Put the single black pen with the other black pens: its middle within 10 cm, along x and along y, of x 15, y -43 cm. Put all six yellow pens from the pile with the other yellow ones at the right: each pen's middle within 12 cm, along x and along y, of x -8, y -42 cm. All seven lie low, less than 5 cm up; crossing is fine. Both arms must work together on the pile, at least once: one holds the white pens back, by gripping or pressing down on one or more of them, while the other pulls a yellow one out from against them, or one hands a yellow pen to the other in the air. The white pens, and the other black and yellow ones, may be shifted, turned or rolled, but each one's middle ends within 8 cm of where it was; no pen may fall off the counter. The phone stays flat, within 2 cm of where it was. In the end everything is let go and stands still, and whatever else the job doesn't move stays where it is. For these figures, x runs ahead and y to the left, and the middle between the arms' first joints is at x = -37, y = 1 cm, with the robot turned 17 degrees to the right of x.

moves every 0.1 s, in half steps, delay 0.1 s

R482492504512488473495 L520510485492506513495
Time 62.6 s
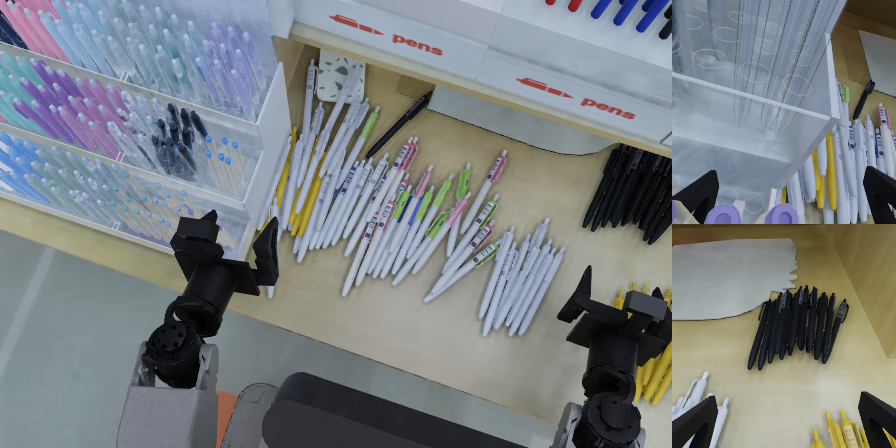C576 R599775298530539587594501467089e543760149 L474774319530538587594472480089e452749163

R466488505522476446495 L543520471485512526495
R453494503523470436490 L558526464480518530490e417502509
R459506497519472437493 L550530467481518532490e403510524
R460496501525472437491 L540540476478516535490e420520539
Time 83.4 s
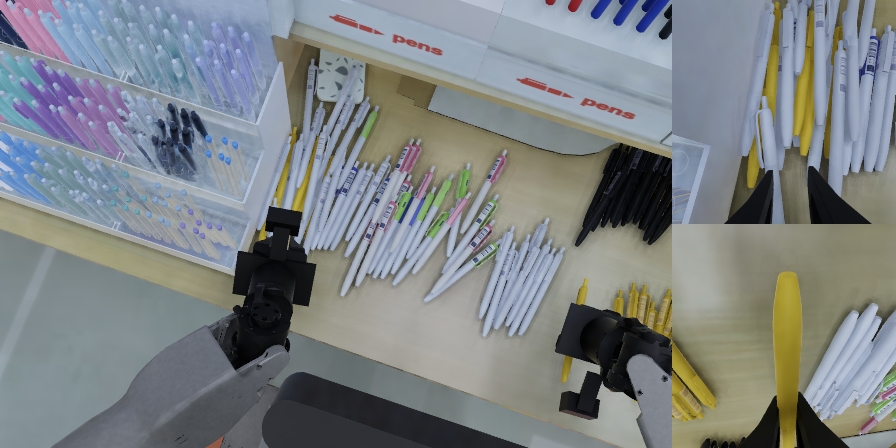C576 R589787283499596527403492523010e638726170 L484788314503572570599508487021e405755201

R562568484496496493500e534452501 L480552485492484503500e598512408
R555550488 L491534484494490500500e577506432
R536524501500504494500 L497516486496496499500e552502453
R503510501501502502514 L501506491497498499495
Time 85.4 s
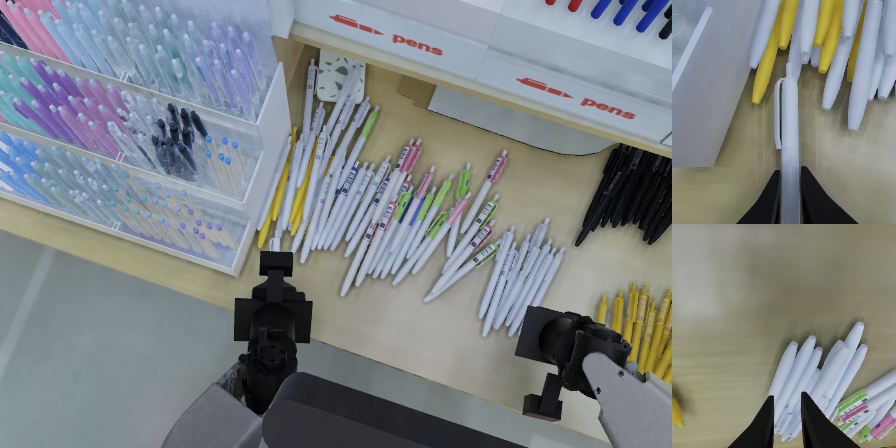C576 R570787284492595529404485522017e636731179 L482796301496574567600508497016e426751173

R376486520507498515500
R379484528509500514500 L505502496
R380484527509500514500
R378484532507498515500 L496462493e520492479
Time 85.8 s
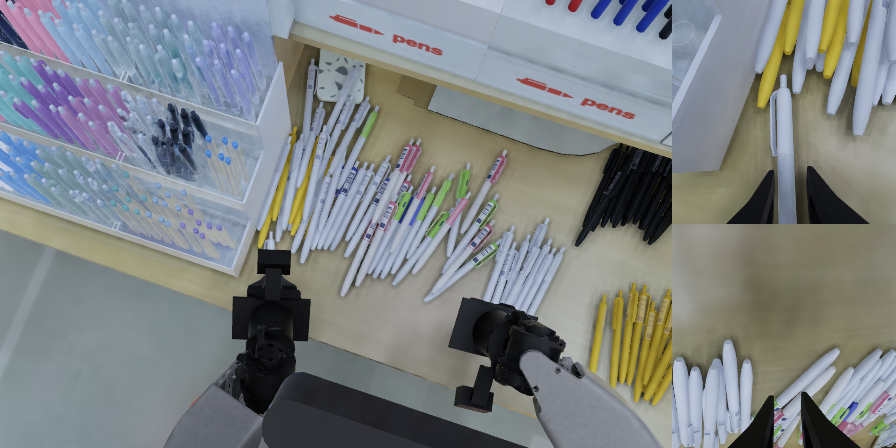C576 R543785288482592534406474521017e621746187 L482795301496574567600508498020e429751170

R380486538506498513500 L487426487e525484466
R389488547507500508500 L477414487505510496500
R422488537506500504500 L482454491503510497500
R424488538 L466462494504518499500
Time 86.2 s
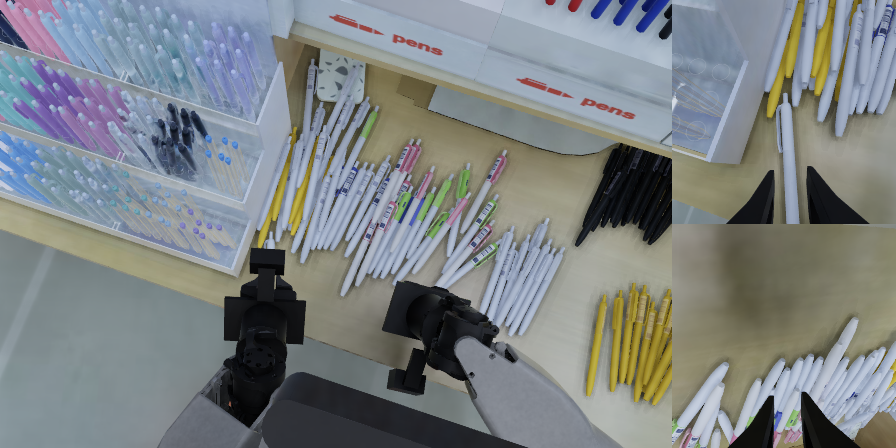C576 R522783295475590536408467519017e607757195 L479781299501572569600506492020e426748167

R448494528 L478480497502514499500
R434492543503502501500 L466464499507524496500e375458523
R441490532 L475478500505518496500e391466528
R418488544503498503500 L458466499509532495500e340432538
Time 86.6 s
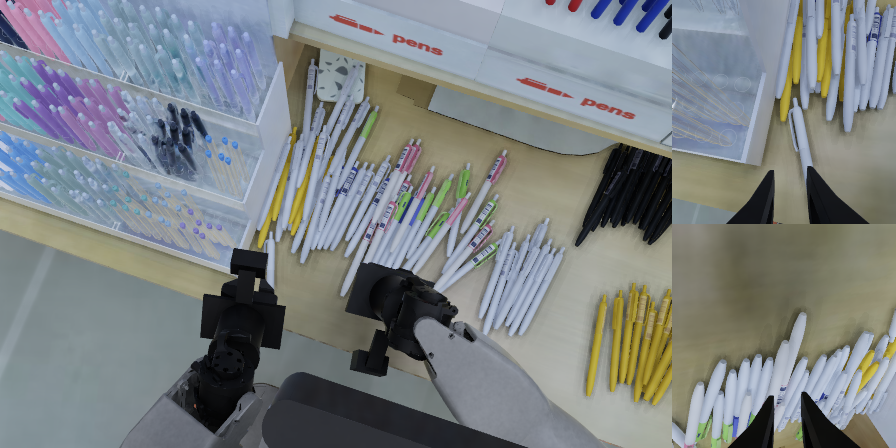C576 R511783301475590537408466520017e596761204 L476778299510571569598503482020e411742169

R399490559503498503500 L444450502515544493500e307394547
R385492572505500503500 L434442499516554491500e296358547
R365482576506500506500 L427436495517562488500e391380471
R363480577506500504500e386504588 L422428494516570486500e510428410
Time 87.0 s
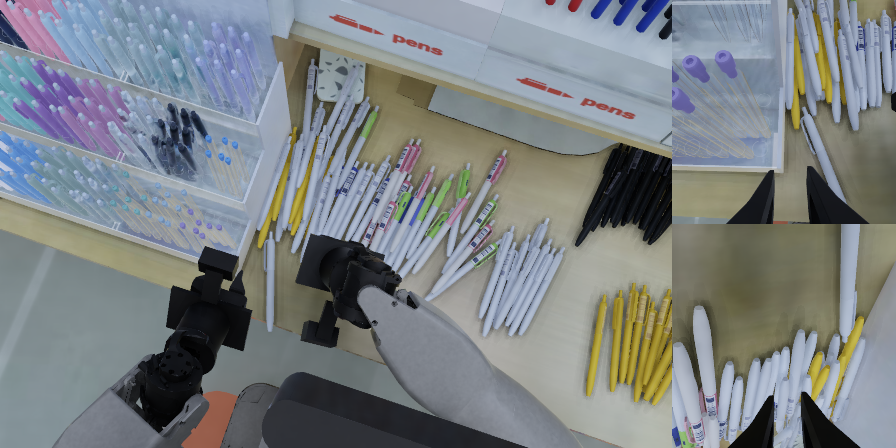C576 R493783311475589539408465520017e581764215 L468772300528565570593501462020e394733172

R413496554e428500558 L415424490518570485500e568464395
R460510530e469498527 L410422483516574484500e582488412
R497524511 L396418480518578485500e554492442
R515534506 L380416477519582487500e520492472
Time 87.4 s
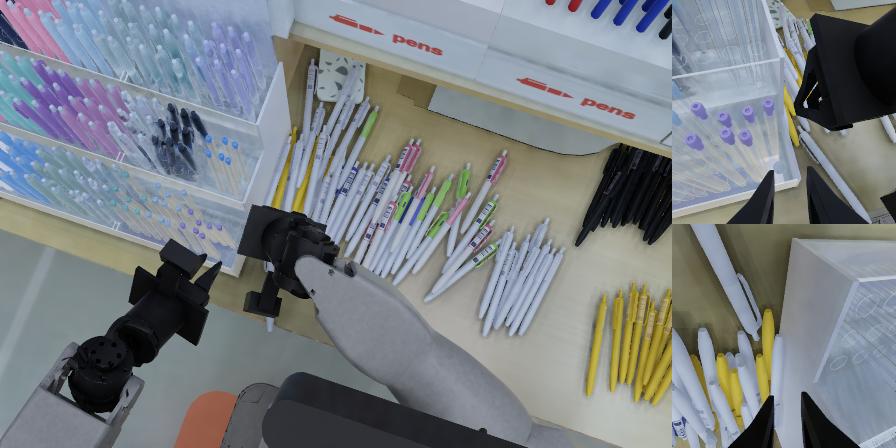C576 R481783319472587541409463518017e571765224 L462761303550555567581498441020e393728166

R511526503 L398438471515568493500e509492482
R504508499 L417458471510550499500
L441476475505532503500
L468496487501512504500e510502492
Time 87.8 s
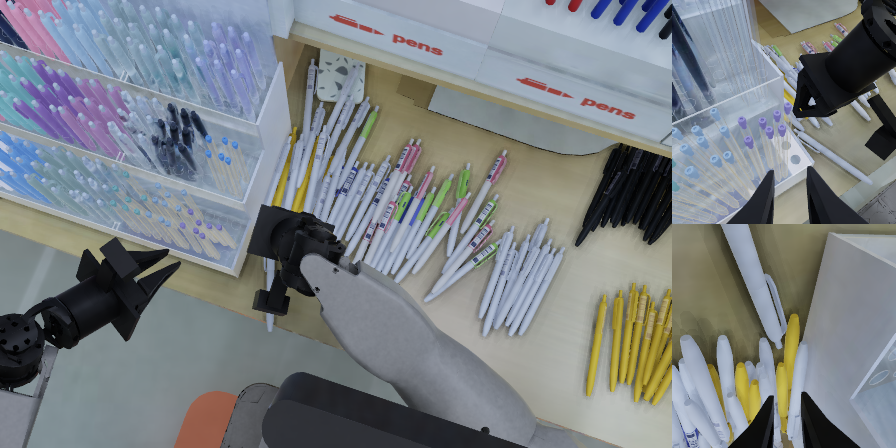C576 R483787320474588540409464519017e572765223 L449753300568549554561502421020e395727164

L497504492e519512494
hold
hold
hold
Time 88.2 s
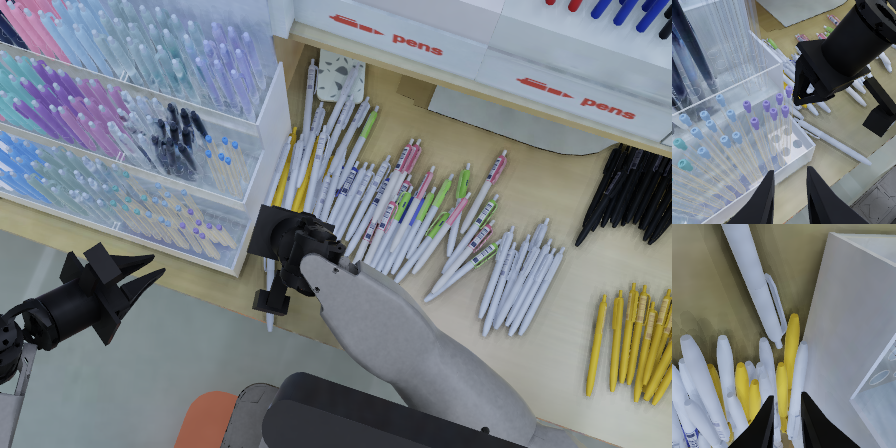C576 R483787320474588541409464519017e572765223 L449754299569550552559501420020e396727163

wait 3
R492504521500500500495
R485508543500500500495
R492522534
R501522515
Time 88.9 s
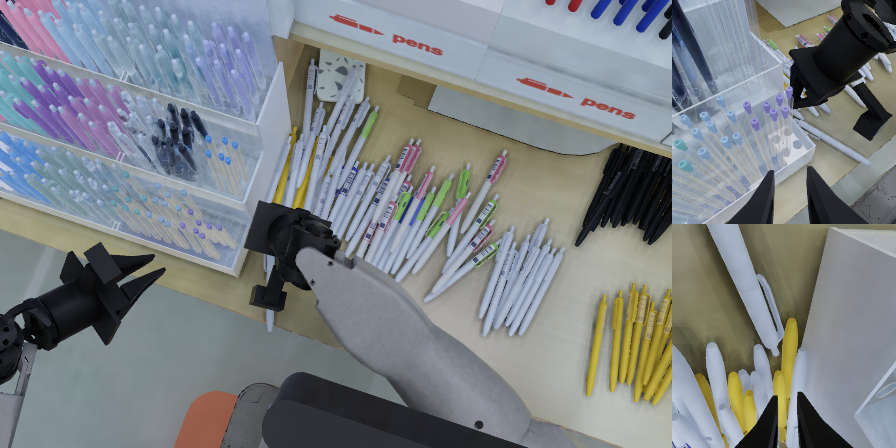C576 R481789323473588540409464519012e570765225 L449754299569550552559501420020e396727163

R506528500
R511532501
R508534499
R501532497
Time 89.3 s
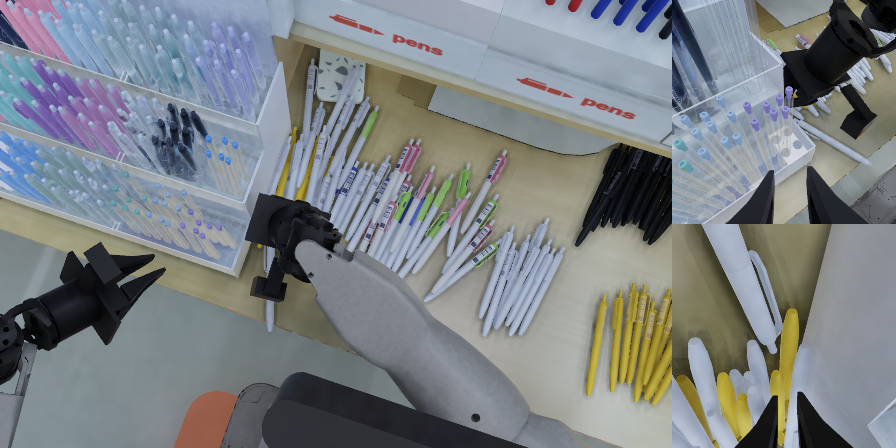C576 R481793325473587541409463518012e570764226 L449754299569550552559501420020e396727163

R501520497
R504512499
R504506499
R504504501
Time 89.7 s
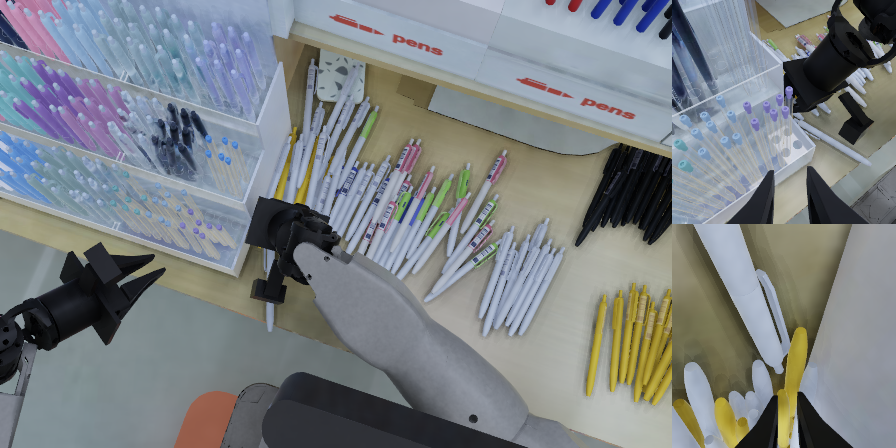C576 R481795325473587541409463518012e571764225 L449754299569550552559501420020e396727163

R504504501
R504506501
R504504501
R502504499
R502502499
hold
R502502499500500500495
R502502499500500500495
R500500500500500500495
R498498501500500500495
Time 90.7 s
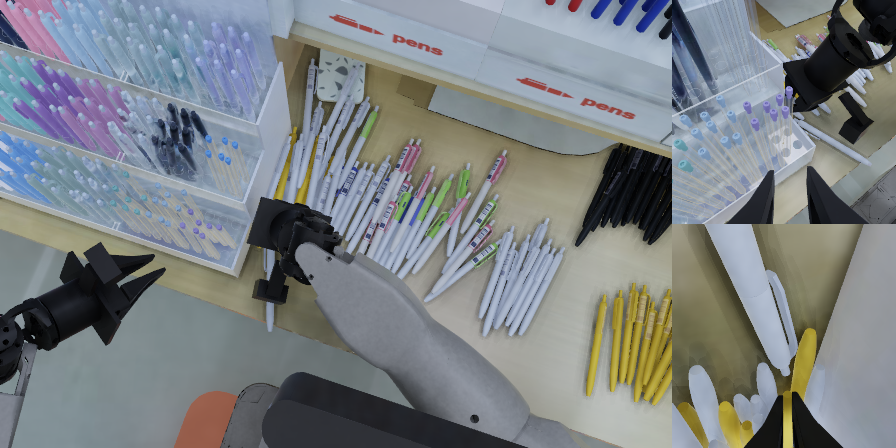C576 R482795325473587541409463519005e571764225 L449754299569550552559501420020e396727163

R498498501500498500495
hold
R497498499500500500505
R497482484
R496464470
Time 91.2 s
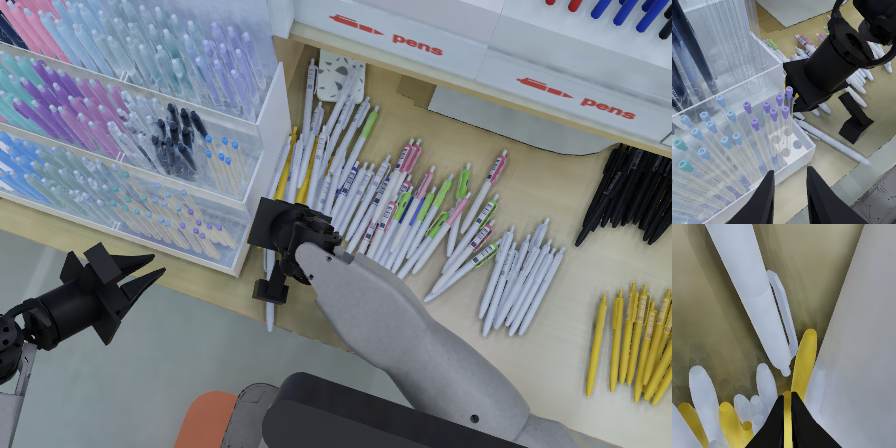C576 R482795324474588541409464519005e571765224 L449754299569550552559501420020e396727163

R501438466
R508424466
R506450481
R503480497
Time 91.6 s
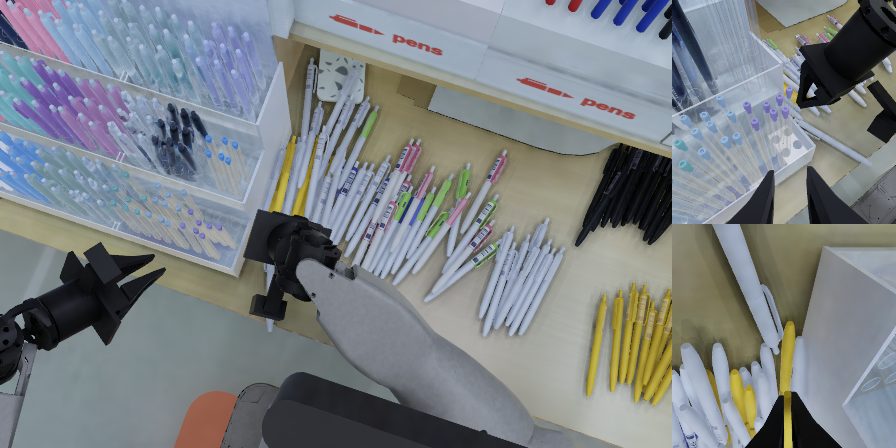C576 R482783317474587541409464518005e572765223 L449754299569550552559501420020e396727163

hold
hold
hold
hold
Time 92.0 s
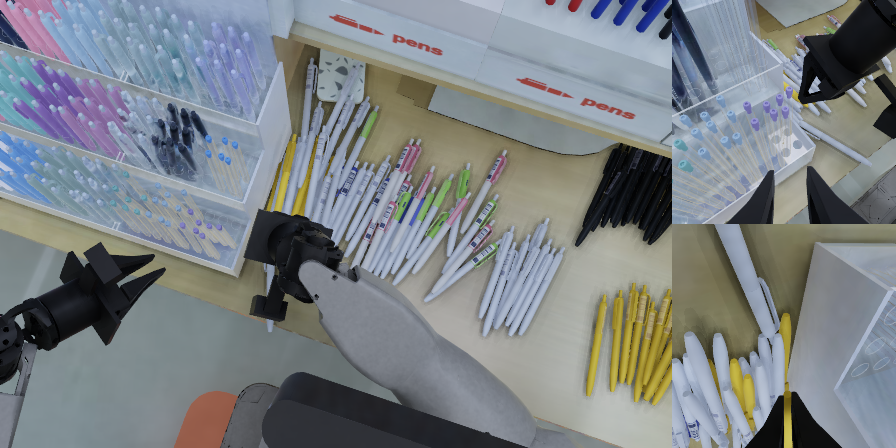C576 R482783317474587541409464519005e573765222 L449754299569550552559501420020e396727163

R544500475
R549498471
R582504454499500496500
R560506465
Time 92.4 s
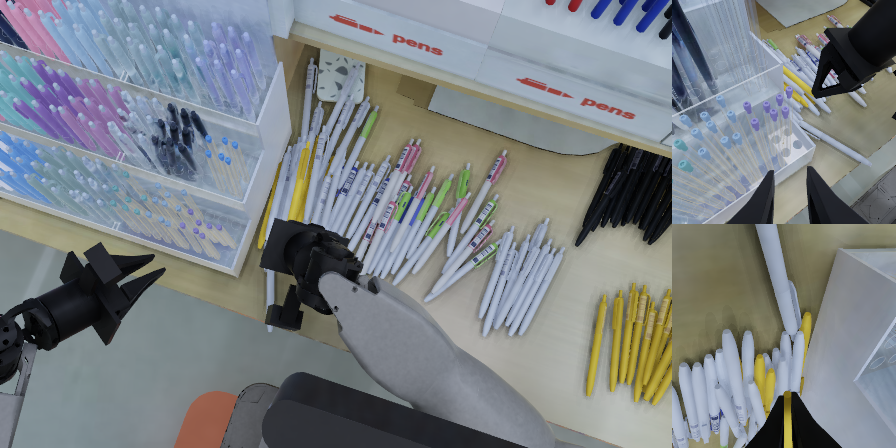C576 R491784313474588541409464519005e580765217 L449754299569550552559501420020e396727163

R568498456499500496500
R556502467
R570498458
R558502466
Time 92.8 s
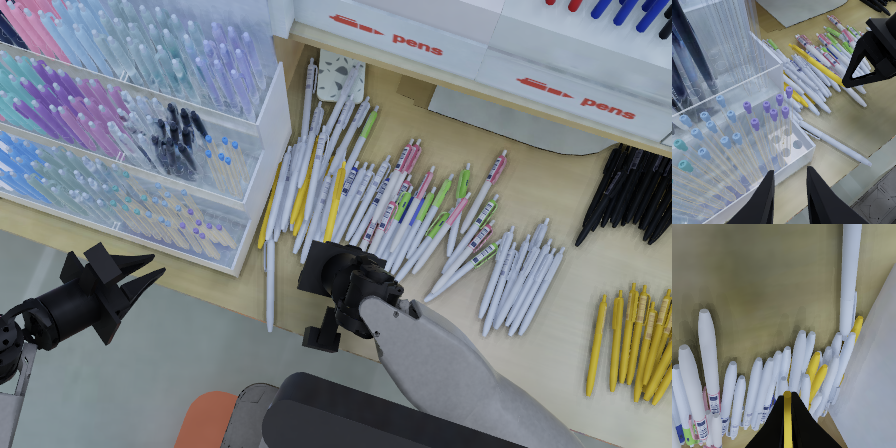C576 R503784306476588540408466520005e590763209 L449754299569550552559501420020e396727163

R577502458499500496500
R559502468
R569500460499500496500
R556500467
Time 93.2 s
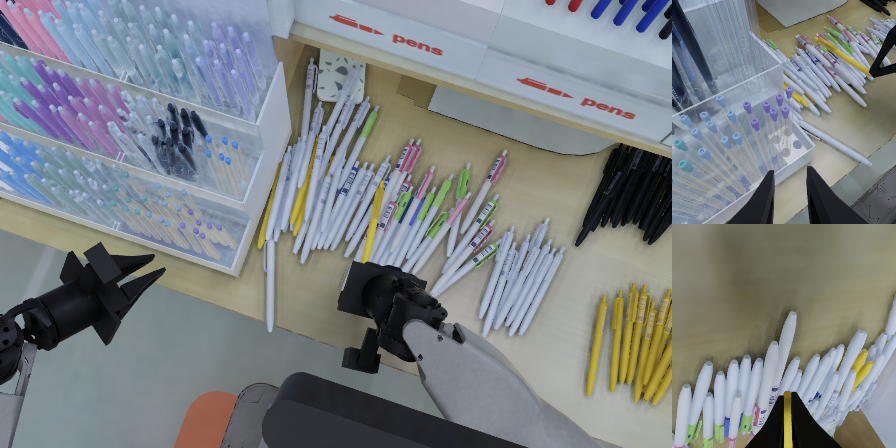C576 R516784299478589540408468521005e601759201 L449754299569550552559501420020e396727163

R575500460497500492500
R559502470497500492500
R576502462497500491500
R558502470498500494500
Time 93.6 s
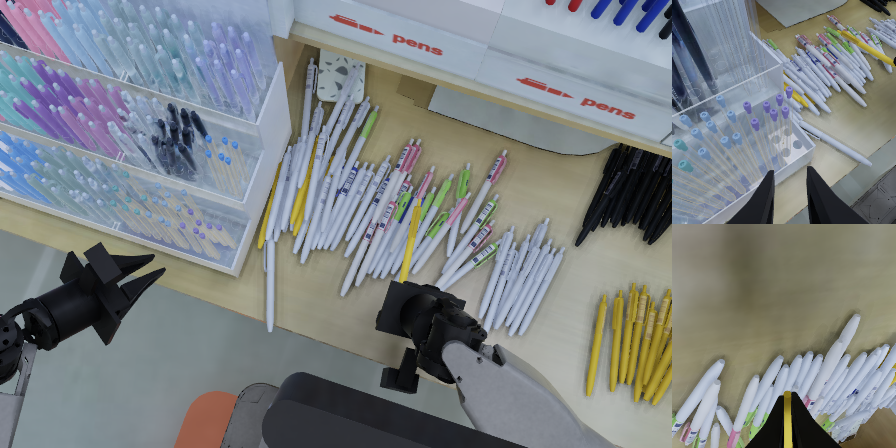C576 R529785293482591539406472522005e612754193 L449754299569550552559501420020e396727163

R573500465497500492500
R561502473497500492500
R577500466499500490500
R561500473497500492500
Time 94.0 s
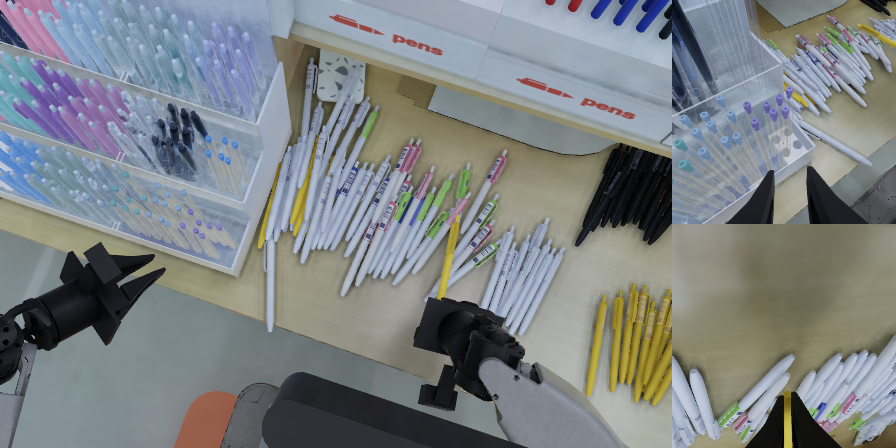C576 R542785287487592538405477523005e621747186 L449754299569550552559501420020e396727163

R573500465497500492500
R563502473497500492500
R577504464497500491500
R564502470497500492500
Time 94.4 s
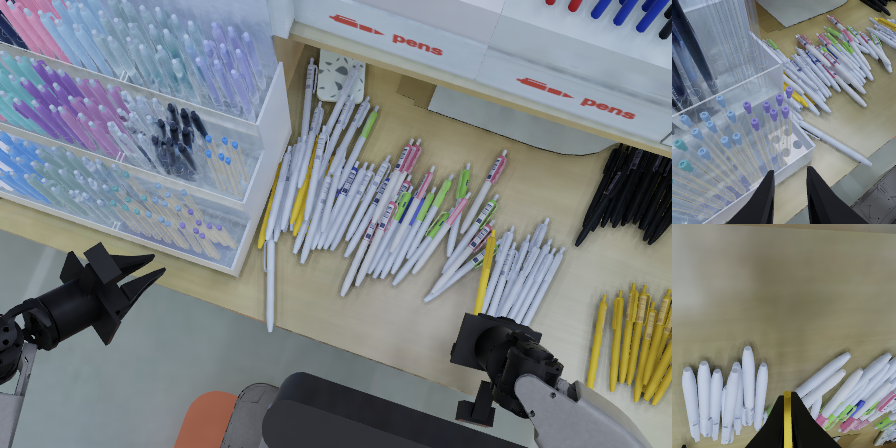C576 R555786282492593536404482524005e630738180 L449754299569550552559501420020e396727163

R573500467497500492500
R565502472497502492500
R577502466497502491500
R562502471497500492500
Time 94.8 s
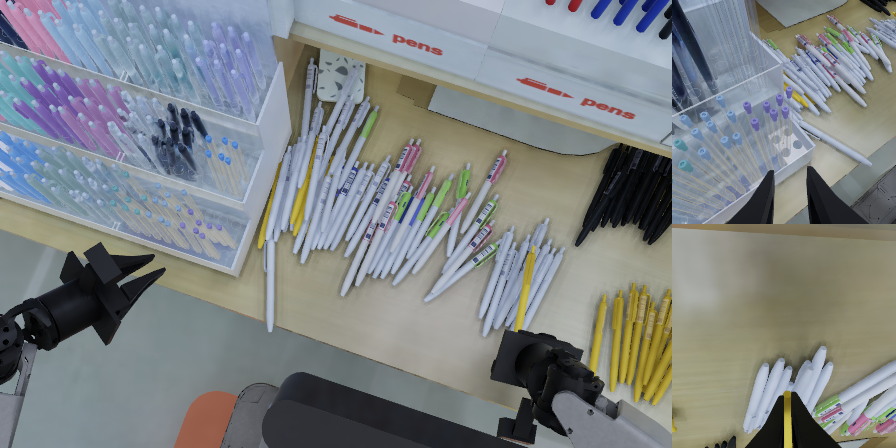C576 R568786276497594535404488524005e639726173 L449754299569550552559501420020e396727163

R573510467497500491500
R561510473497502492500
R578516468499502490500
R558512479499502492500
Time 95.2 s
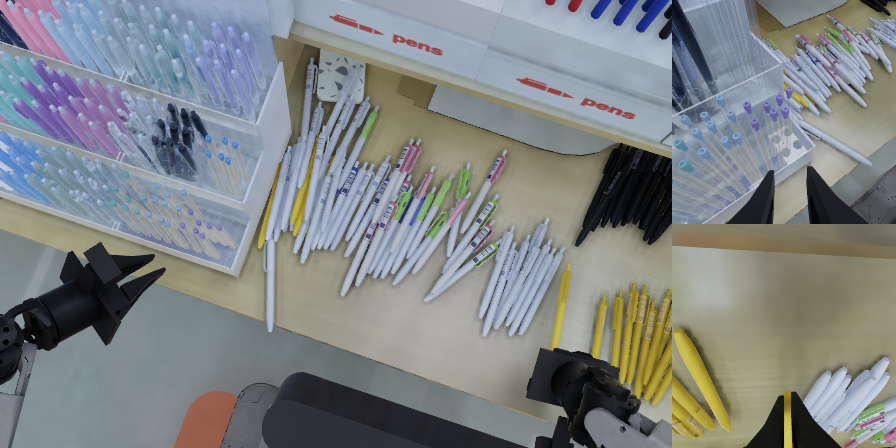C576 R580788271500594534403491524005e645715168 L449754299569550552559501420020e396727163

R556540477
R557566481
R537558485
R516534486
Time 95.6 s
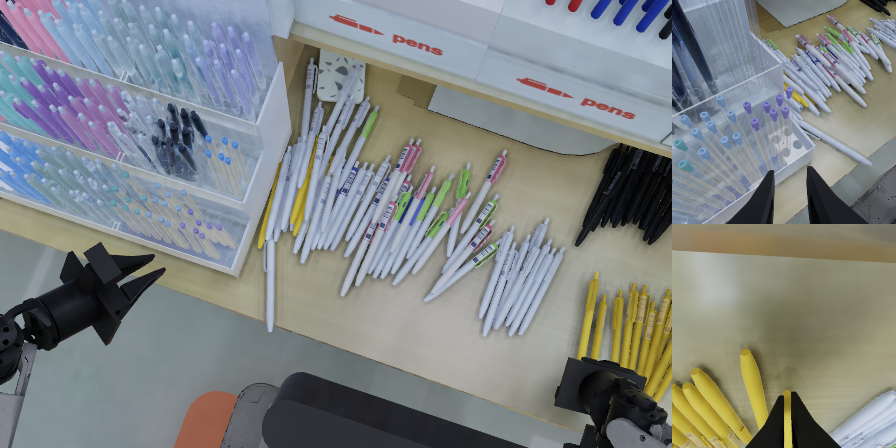C576 R590797268503594534403494525004e647709166 L449754299569550552559501420020e396727163

R503510497498500501514
R501508496498500501514
R505508496499502498507e494508494
R505506496
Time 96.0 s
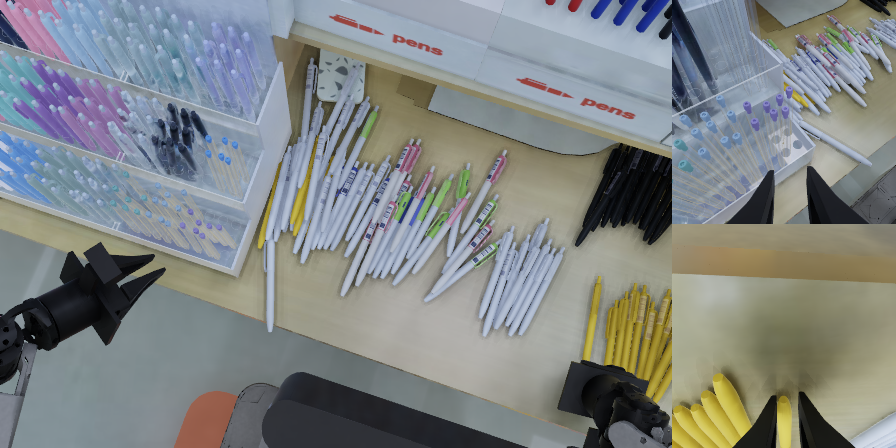C576 R591797268503594534403494525014e647709165 L449754299569550552559501420020e396727163

R498506494
hold
R491464503
R482426504
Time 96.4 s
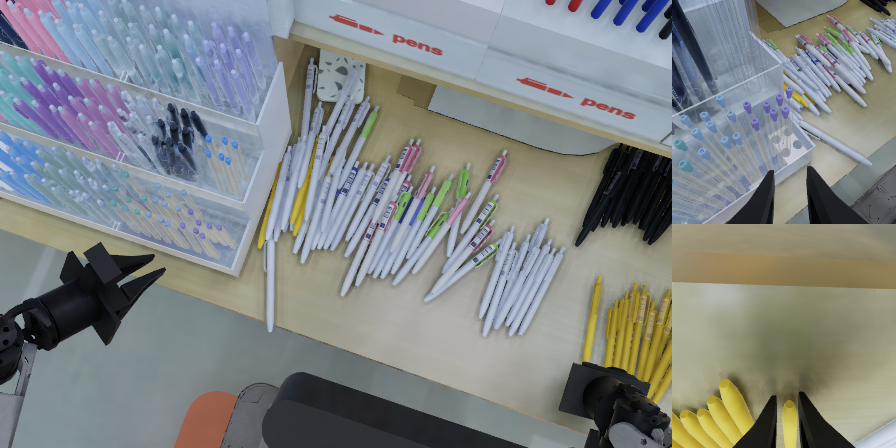C576 R591797267504594533404495526014e647710165 L449754299569550552559501420020e396727163

R441432520501498508500
R449458530504498507500
R426482537504500511500
R435488526504500511500
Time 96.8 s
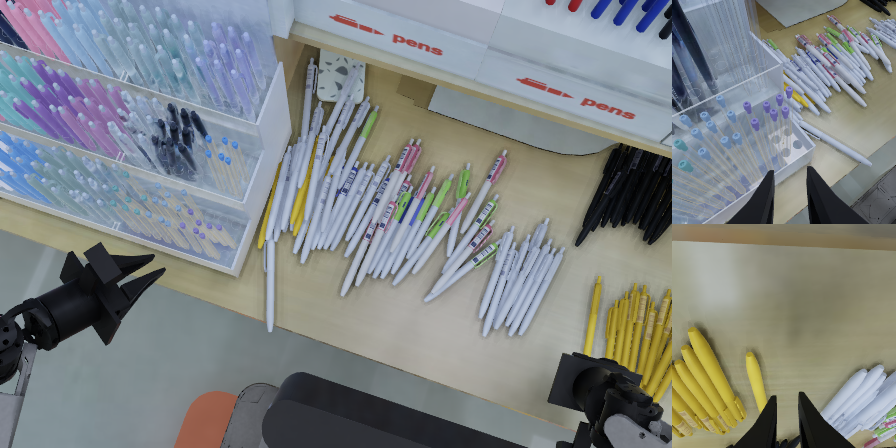C576 R582787271501594533404492526014e645714167 L449754299569550552559501420020e396727163

R419488529503500514500
R433488527503500509500
R425486535505500509500
R430488530504500511500
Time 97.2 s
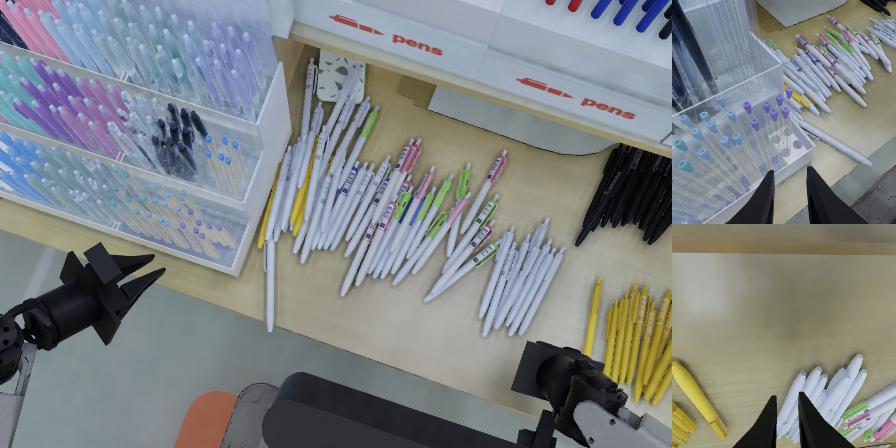C576 R569787275495594534405485527014e638726171 L449754299569550552559501420020e396727163

R420488533502500512500
R438490529503500509500
R427490535504500511500e444566527
R435490528503500509500e449556523
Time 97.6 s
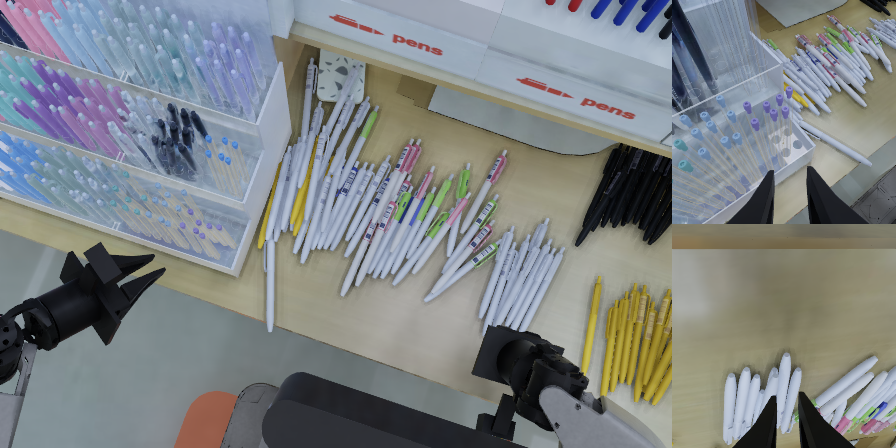C576 R555785279488593535406478526014e630738177 L449754299569550552559501420020e396727163

R420490533501502510500
R432490529503500509500
R420488539504502513500
R439490531503502509500
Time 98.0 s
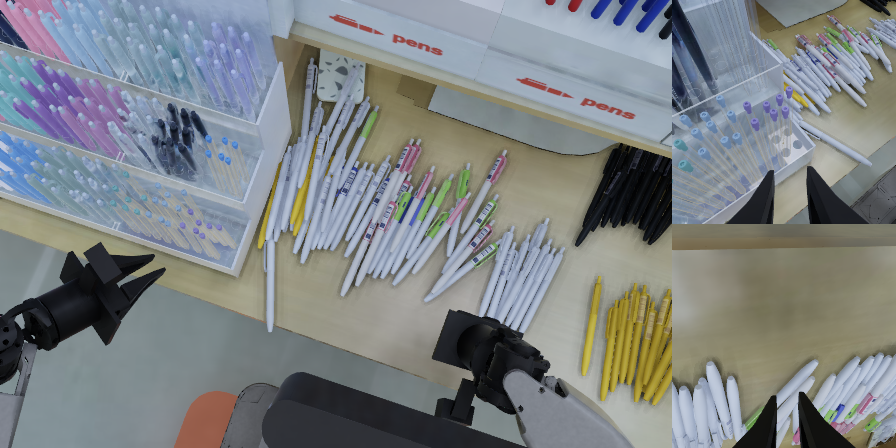C576 R541784284482592535407472525014e619748183 L449754299569550552559501420020e396727163

R438492535
R442490534
R413488550
R390486562500502500500
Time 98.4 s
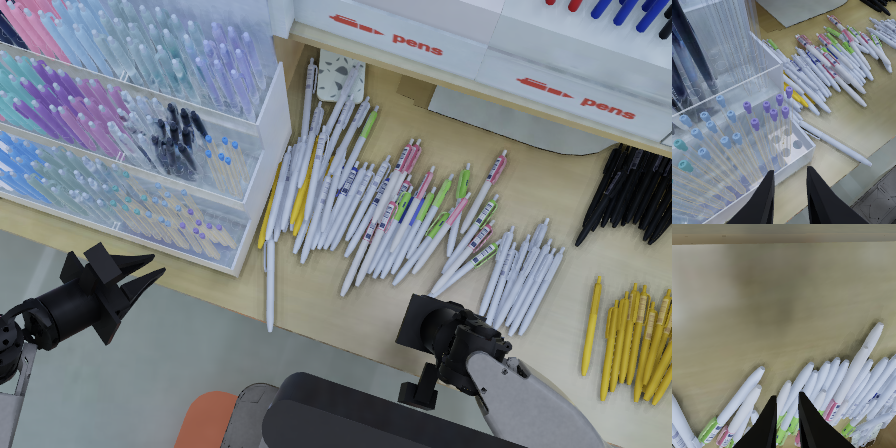C576 R529784290481592535408471526014e608756192 L449754299569550552559501420020e396727163

R367486576497502499500e370558611
R348482587499502498500e356550626
R338480596499502496500e346538638
R325480602498502494500e336526647
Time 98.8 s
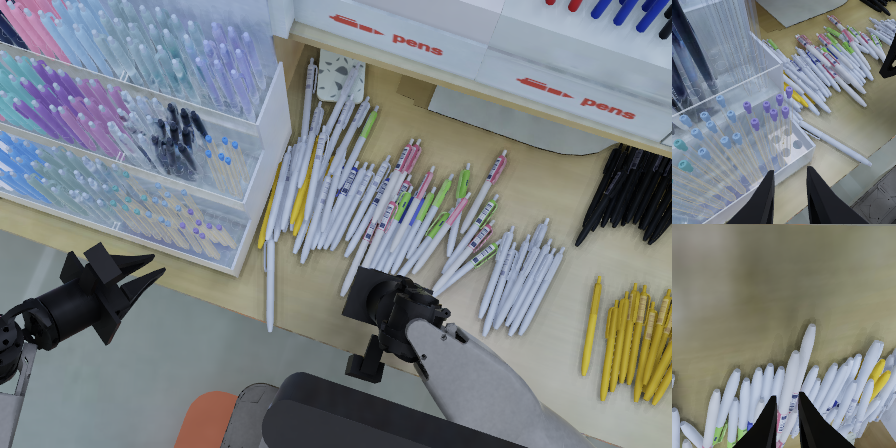C576 R514784298483593533407473527014e594762203 L449754299569550552559501420020e396727163

R315478608498502494500e328512654
R352490587e368504622
R392502568e409498589
R435512545e451494556
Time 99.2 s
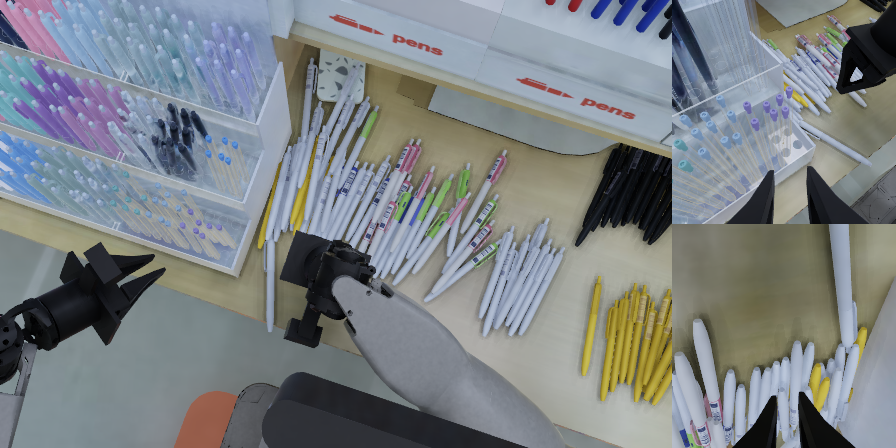C576 R491785310486594532407477527014e578765219 L449754299569550552559501420020e396727163

R480518523
R513514508
R520514504
R509504501
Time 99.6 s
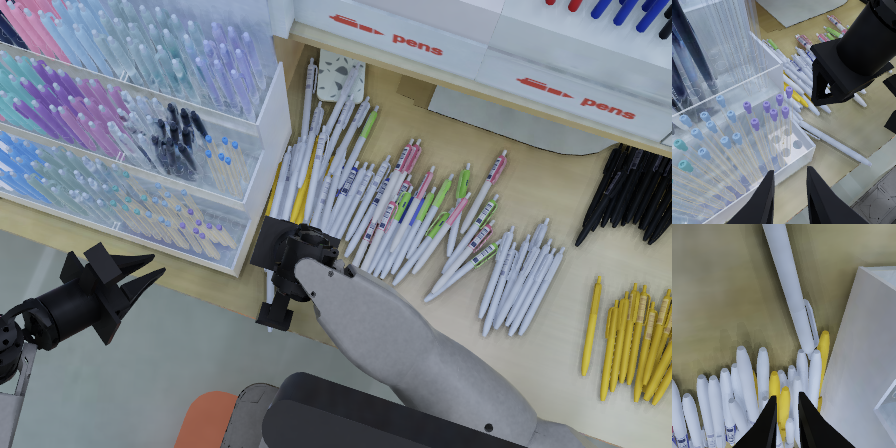C576 R488787313486594532406477526014e573764225 L449754299569550552559501420020e396727163

R503500503
hold
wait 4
R497502524
R492508547
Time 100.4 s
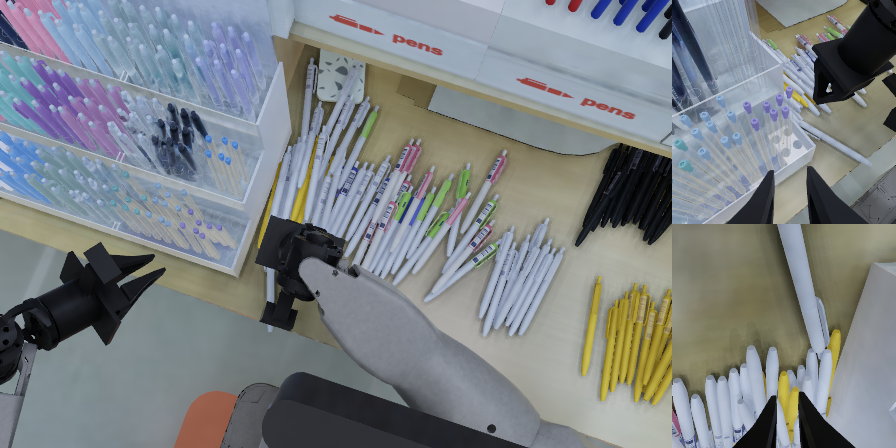C576 R489788314486594532407477528014e573764226 L449754299569550552559501420020e396727163

R497518535
R505522515
R506530500
R508540497
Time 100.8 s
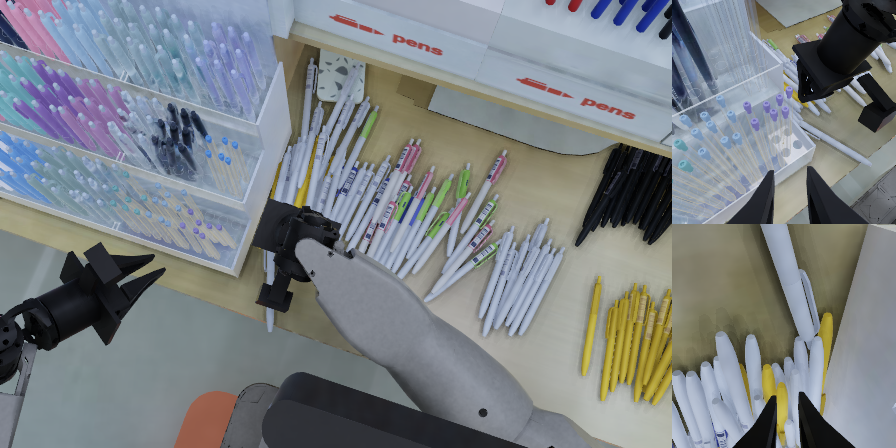C576 R488790320485593534407475528014e572763228 L449754299569550552559501420020e396727163

R507544496e515498499
R503542495e513498500
R506524498
R506510500
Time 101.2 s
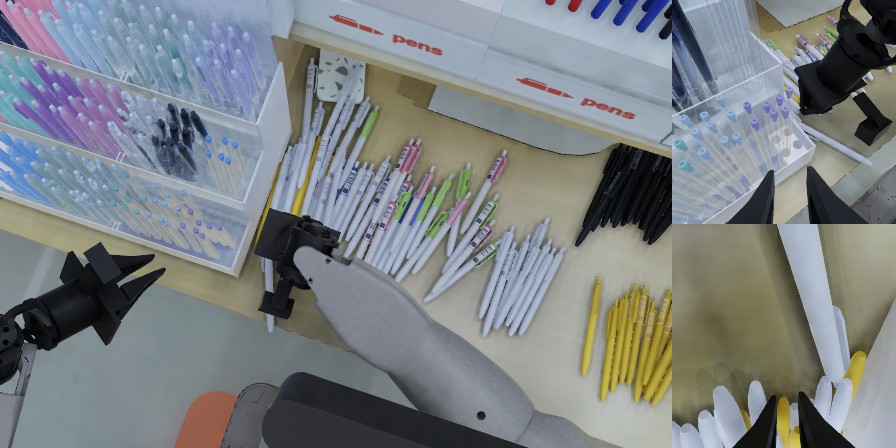C576 R487797318485593532407476527014e573763227 L449754299569550552559501420020e396727163

R506508500
R507508502
R507508502
R506508500
R506506500
R506506500
R507506502
R507506502
R506506500
R504506501
R506506500
R506506500499500498495
R506506500499500498495
R504506501499500498494
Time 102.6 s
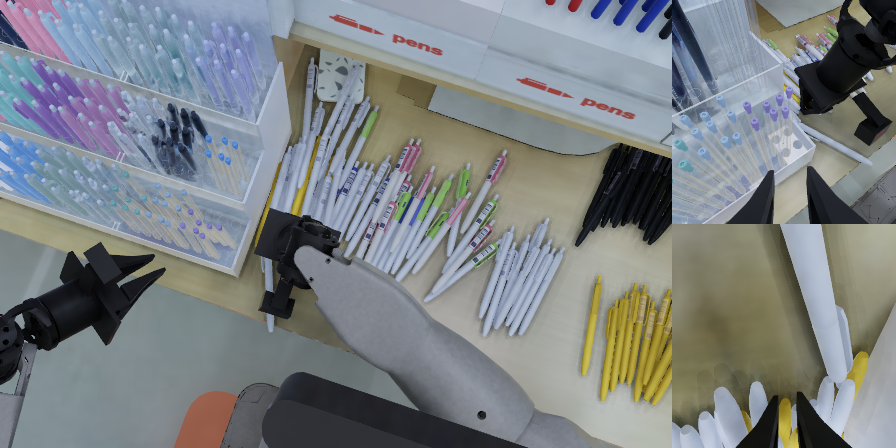C576 R488797318485593532407476527010e573763227 L449754299569550552559501420020e396727163

R504504501499500498495
R504502501499500498495
R502500499499500498495
R502500499500500500495
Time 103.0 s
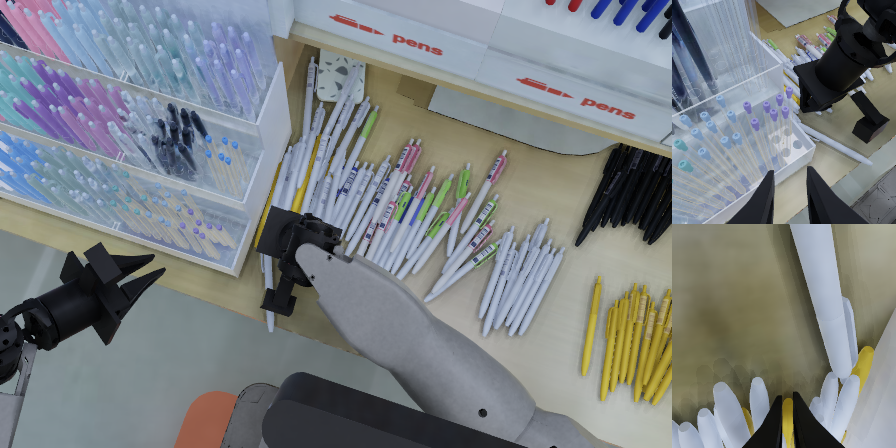C576 R488798319485593533407476527007e574763227 L449754299569550552559501420020e396727163

R498484482500500500505
R497470465
R499442458
R496420461
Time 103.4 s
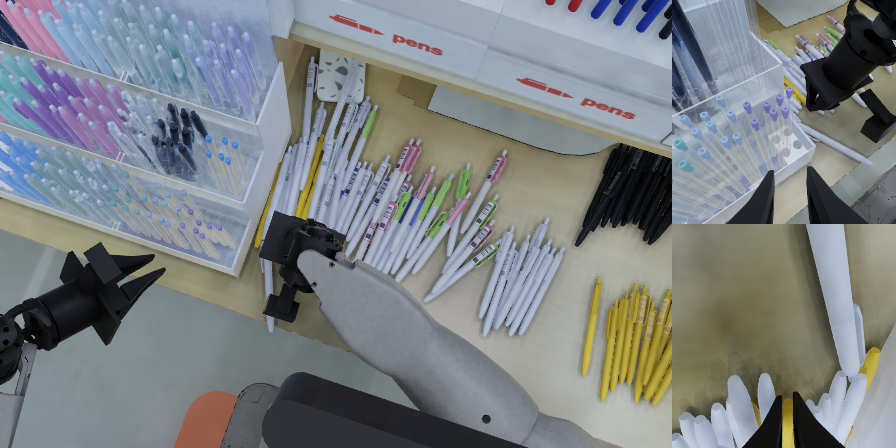C576 R490794315488594532406479528007e575764225 L449754299569550552559501420020e396727163

R491440478
R490470495
R494492500
R494492500
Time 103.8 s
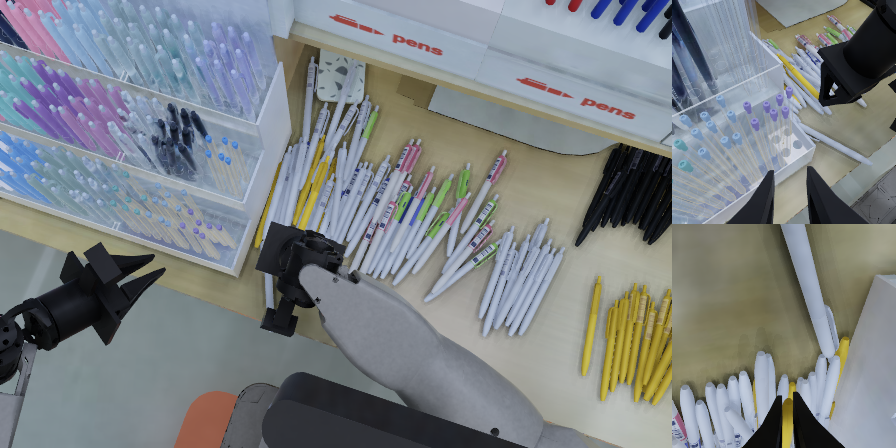C576 R489788311487594532406478527007e575764224 L449754299569550552559501420020e396727163

R494490500
R494492500
R496494499
R497496499
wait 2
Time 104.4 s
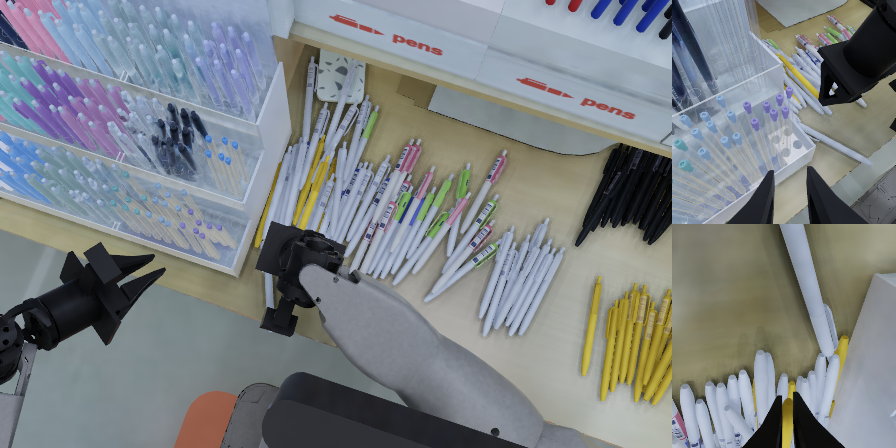C576 R489787311487594532407477527007e576764223 L449754299569550552559501420020e396727163

hold
R545496470
R592494442501500504500
R633500424501500504500e635480411
R649512415e649466398
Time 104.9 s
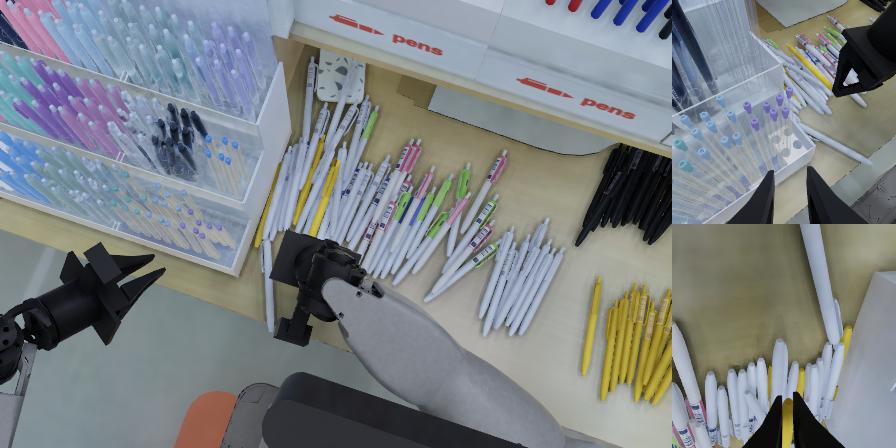C576 R499784305484593534407474527007e585763217 L449754299569550552559501420020e396727163

R652506412501498502500e658452391
R661498408501498504500e664434378
R668500408499496498500e661424381
R642502421499496496500e632430401
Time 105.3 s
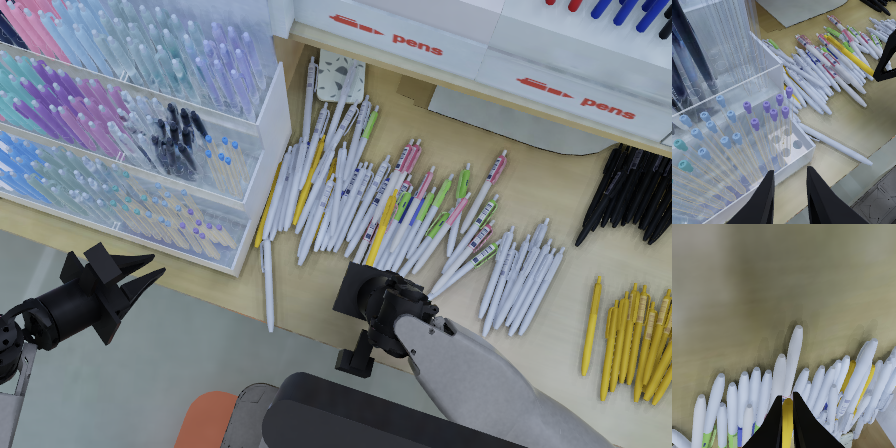C576 R515785297482592534408472527007e602758206 L449754299569550552559501420020e396727163

R651502422497494491500e628420405
R622502436497496491500e601432424
R625502439496496489500e598424427
R597504455494496489500e573438446
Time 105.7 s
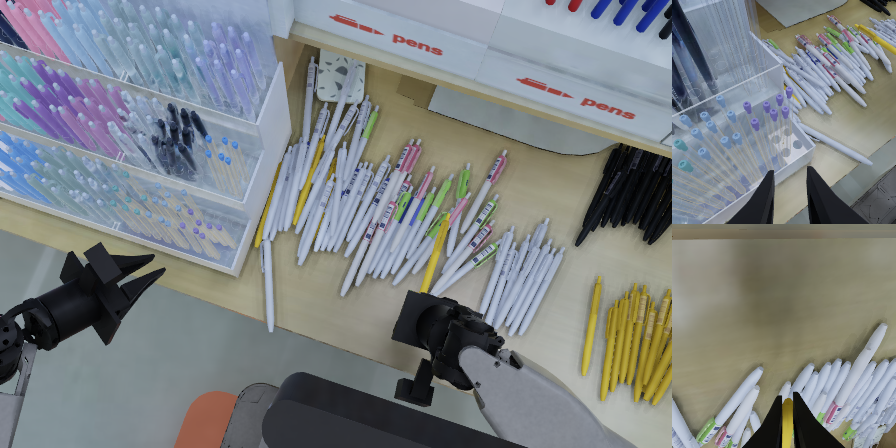C576 R536785287485593533407475526007e620748193 L449754299569550552559501420020e396727163

R599506456494496489500e572434449
R574504469497496492500
R580506467497496491500
R565506472497498492500
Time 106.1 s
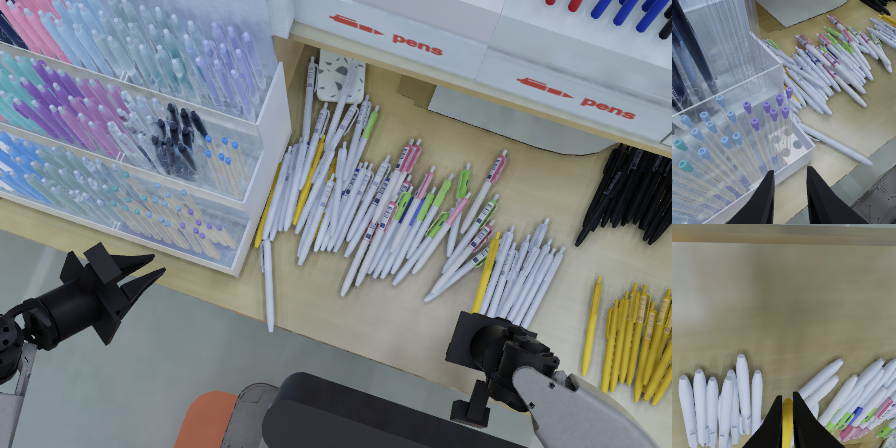C576 R552785281489594531405481525007e632737184 L449754299569550552559501420020e396727163

R575504471497498491500
R563504475496498493500
R578504470495496491500
R565504474497496492500
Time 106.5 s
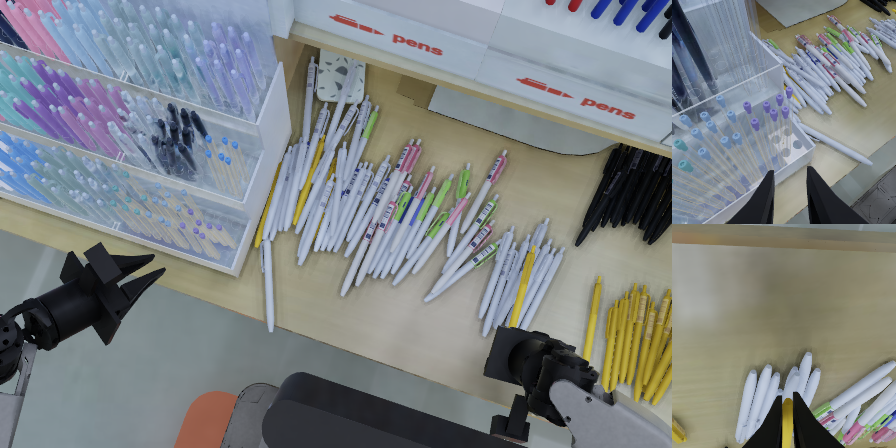C576 R565785277493595530404485524007e640726178 L449754299569550552559501420020e396727163

R580504467497498491500
R565506472496498493500
R582514467497496491500
R561514475497498492500
